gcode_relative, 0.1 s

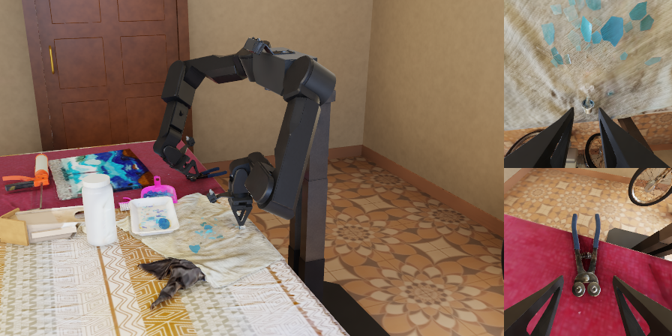R 331 -380 41, -67 -20 -71, -29 96 0, 74. L 303 113 40, 0 0 -100, -17 -99 0, 36. Base. Camera 852 1621 805, -34 -88 -34, -93 36 0

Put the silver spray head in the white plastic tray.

T1 G91 G1 X0.0 Y0.0 Z0.0 A0.0 B0.0 C0.0 S75.3
T2 G91 G1 X1.1 Y-0.8 Z-0.2 A-0.2 B-0.5 C-0.2 S37.7
